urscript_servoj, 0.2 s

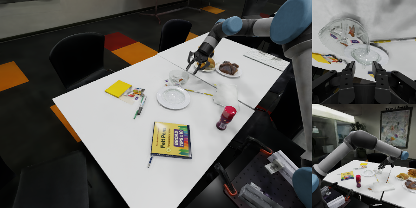R joints -211 -36 59 -80 -55 26, 723 -110 110, -10 72 -69, -93 -31 -19, 34. Camera 246 538 605, 53 -46 -71, -60 -80 7
servoj([-3.6771, -0.6350, 1.0318, -1.3936, -0.9649, 0.4490])
rq_move(153)

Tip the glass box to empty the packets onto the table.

servoj([-3.6730, -0.5898, 0.9953, -1.3886, -0.9553, 0.4551])
rq_move(154)
